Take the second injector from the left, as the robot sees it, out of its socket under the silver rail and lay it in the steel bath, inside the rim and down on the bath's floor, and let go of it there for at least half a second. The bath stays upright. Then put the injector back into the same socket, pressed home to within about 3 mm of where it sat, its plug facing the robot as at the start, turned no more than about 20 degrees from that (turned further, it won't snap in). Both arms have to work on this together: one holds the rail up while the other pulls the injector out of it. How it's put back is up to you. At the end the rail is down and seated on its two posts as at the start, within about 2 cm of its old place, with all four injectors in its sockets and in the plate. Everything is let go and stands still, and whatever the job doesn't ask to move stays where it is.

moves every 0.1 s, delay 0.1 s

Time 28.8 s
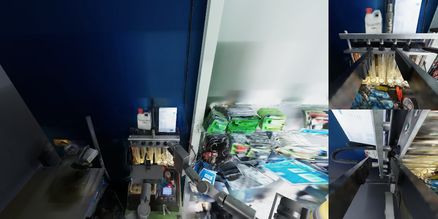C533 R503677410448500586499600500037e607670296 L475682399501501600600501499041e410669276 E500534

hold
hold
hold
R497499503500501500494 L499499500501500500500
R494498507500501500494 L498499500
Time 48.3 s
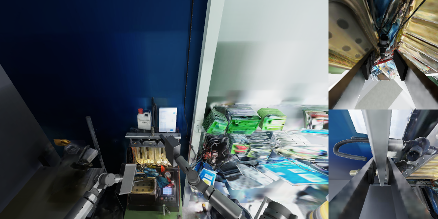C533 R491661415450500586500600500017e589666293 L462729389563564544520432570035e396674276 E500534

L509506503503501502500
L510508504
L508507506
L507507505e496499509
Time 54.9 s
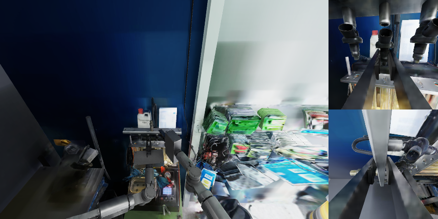C533 R491646410450500586500600500017e566659272 L473665414491482598600501509012e413660299 E500534

L500495500
L500495499
L500494500
L500495500
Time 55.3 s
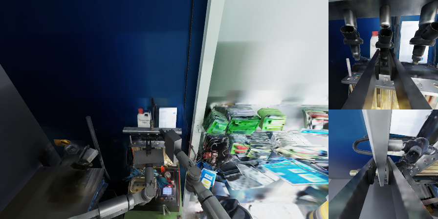C533 R491646410450499586498600500017e566659272 L473663414491483598600501509012e412661298 E500534

L500496500
L500497500
hold
hold
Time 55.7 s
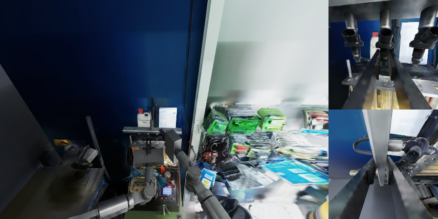C533 R491645410450499586499600500017e566659272 L473662414491483598600501509012e412661298 E500534

hold
L500499500500500500528
L500499500500500500528
L500500500500500501514
hold
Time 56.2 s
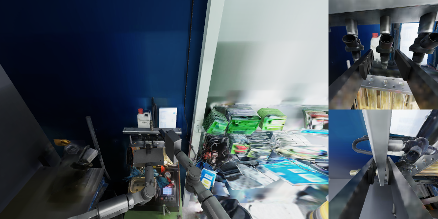C533 R491646410450500586500600500017e566659272 L473662414491483598600501509040e412661298 E500534

hold
hold
L500502495
L501504490
R500505501 L502510482499500500500
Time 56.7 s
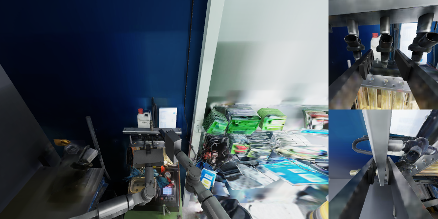C533 R491646410450500586500600500017e567660273 L473662413491483598600501509040e411662297 E500534

R500511503 L502515476498501500500
R499521506 L501524478494504500500
R500528507 L499530482491506499500
R501528510 L497529485491505499500e478511489
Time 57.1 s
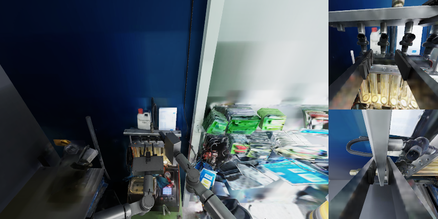C533 R491653411450500587498600499017e577664281 L474670404495489599600501505040e408666291 E500534

R501524513 L497527487492505500500e480508492
R501514519 L499518490495504500500
R501506522 L498513493497502500500
R501502523 L500508496
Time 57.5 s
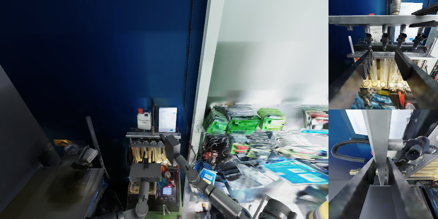C533 R491662418450500586499600499017e589665296 L473679399502499600600501498040e401669287 E500534

R501502522 L500504498498501500500
R501504515
R501506507
R500505502
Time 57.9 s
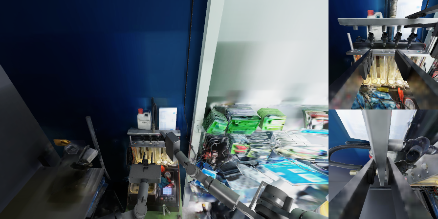C533 R492664425450500586500600500017e591662305 L473681399503501600600500497040e400670286 E500534

R500504501
hold
hold
hold
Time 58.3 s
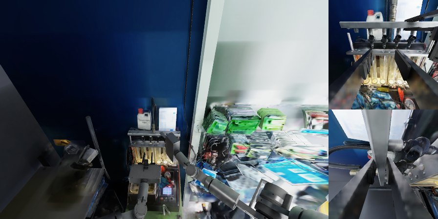C533 R492666425450500586500600500017e592661307 L473681399503501600600500497040e400670286 E500534

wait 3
R500503500500499500490
R499506499500498500490
R500509500
R500510500
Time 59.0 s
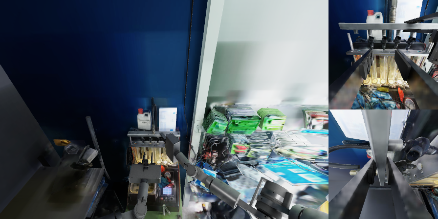C533 R492667425448500586500600500017e594661308 L473681399503501600600500497040e400670286 E500534

R500510500
R500510500
R500509500
R500509500
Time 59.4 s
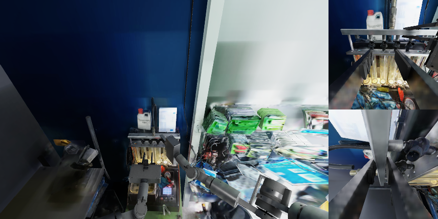C533 R492671425448500586499600500017e595660310 L473681399503501600600501497040e400670286 E500534

R499509500
R499508499
R499506499
R499505499
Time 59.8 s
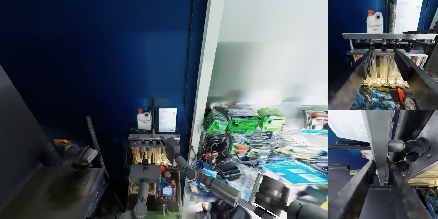C533 R492675425448500586499600500017e594660311 L473681399503501600600501497040e400670286 E500534

R499502498
R499500498
hold
hold
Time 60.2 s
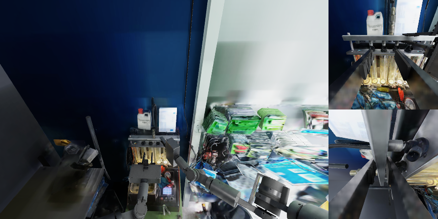C533 R491676425448500586500600500017e594660311 L473681399503501600600501497040e400670286 E500534

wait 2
R500500500500500500520
R500500500500500500520
R500500500500500500509
hold
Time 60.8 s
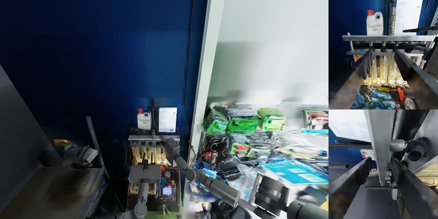C533 R491675425448500586499600500036e594660310 L473681399503501600600501497040e400670286 E500534

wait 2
R503500495
R506500490
R513502481
R518502473
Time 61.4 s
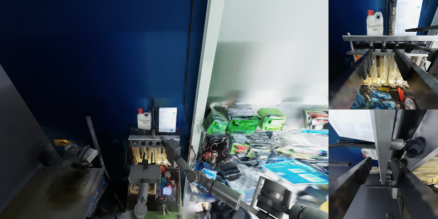C533 R493675421448500585500600500036e597662307 L473681399503501600600501497040e400670286 E500534

R519503472
R517502474
R513502482
R509502488
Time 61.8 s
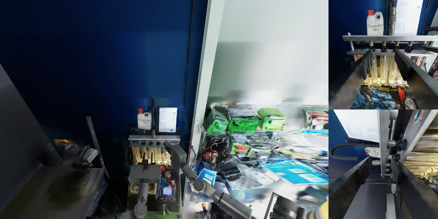C533 R500675410448500585499600500036e603670296 L473681399503501600600501497040e400670286 E500534

R505501493
R503501496
R501501498
hold
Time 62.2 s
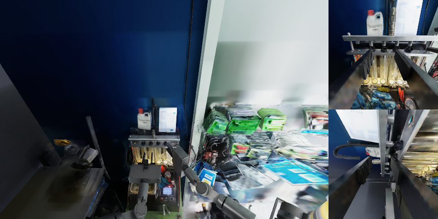C533 R501675407448500586499600500036e605671292 L473681399503501600600501497040e400670286 E500534

hold
hold
hold
hold
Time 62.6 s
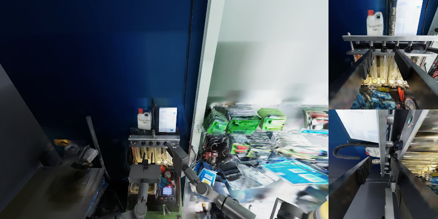C533 R501676407448500586499600500036e605671292 L473681399503501600600501497040e400670286 E500534

hold
hold
hold
hold
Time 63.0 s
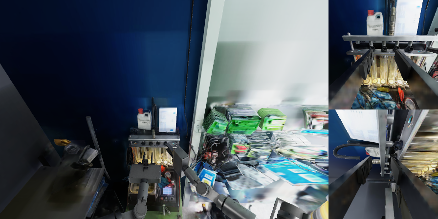C533 R501676407448500586499600500036e605671292 L473681399503501600600501497040e400670286 E500534

hold
hold
hold
hold
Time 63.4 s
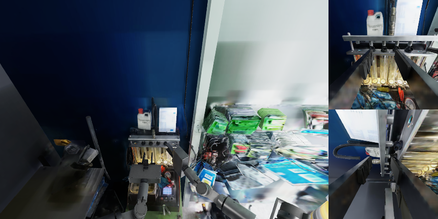C533 R501676407448500586499600500036e605671292 L473681399503501600600501497040e400670286 E500534

done
